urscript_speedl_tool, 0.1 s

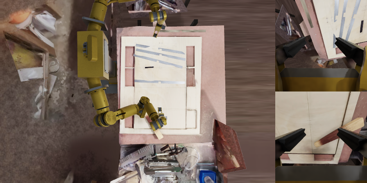R 151 1897 -147, 0 100 0, 2 0 -100, 91. L 124 1818 573, -7 100 4, -30 1 -95, 90. Camera 2025, -2 100 4, 100 2 0

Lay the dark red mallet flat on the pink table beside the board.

speedl(in_tool([0.011, 0.087, 0.045, 0.08, -0.18, 0.47]), a=5) # right
rq_move(0) # right
speedl(in_tool([0.000, 0.000, 0.000, 0.00, 0.00, 0.00]), a=5) # left
rq_move(0) # left
